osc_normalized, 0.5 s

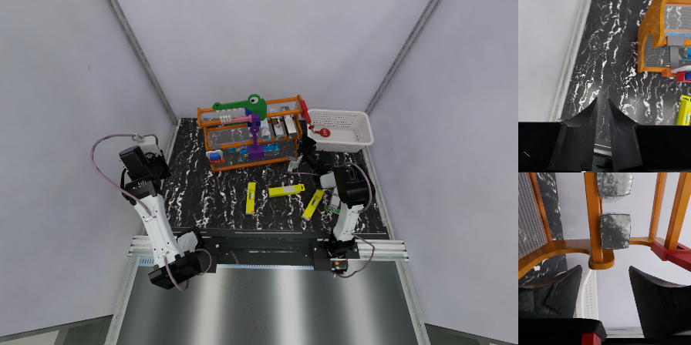R 492 -171 165, 82 58 1, -1 -1 100, 67. L 246 402 297, 80 19 -57, 23 -97 0, 14. Camera -152 17 975, 49 2 -87, 3 -100 -1

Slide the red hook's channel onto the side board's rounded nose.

[0.108, -0.007, -0.033, 0.002, 0.002, -0.003, -0.57, 0.000, 0.000, 0.000, 0.000, 0.000, 0.000, 0.67]
